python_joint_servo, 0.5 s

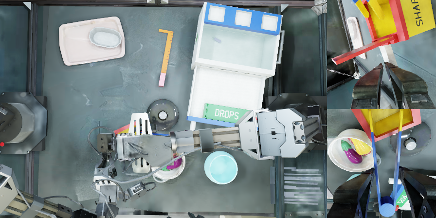R joints 5 39 -39 1 104 5, -47 8 142, 1 -24 -97, 100 2 0, 35. L joints -40 26 10 39 96 -51, -91 149 107, 83 1 -56, -56 1 -83, 0. Camera 1 -1 861, 6 -3 -100, 0 -100 3
right.servo_j([0.080, 0.675, -0.689, 0.017, 1.807, 0.082])
right.gripper.move(0.035)
left.servo_j([-0.692, 0.455, 0.166, 0.682, 1.679, -0.892])
left.gripper.move(0.000)

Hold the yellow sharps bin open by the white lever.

right.servo_j([0.080, 0.675, -0.701, 0.017, 1.811, 0.082])
right.gripper.move(0.023)
